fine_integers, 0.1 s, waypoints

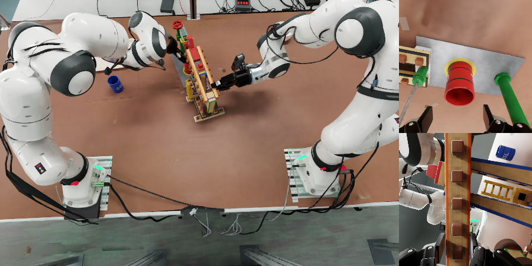R 321 -74 187, -29 96 -1, 23 6 -97, 41. L 556 61 135, 26 -43 -86, 85 52 0, 73. Camera -257 11 1030, 39 -1 -92, -5 -100 -1
32117,-7352,18669,-15225,-4172,395,4078,55576,6063,13480,13023,23193,-3457,7323

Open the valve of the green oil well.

32277,-7574,18657,-15147,-4209,380,3982,55509,6040,13454,13051,23214,-3457,7304
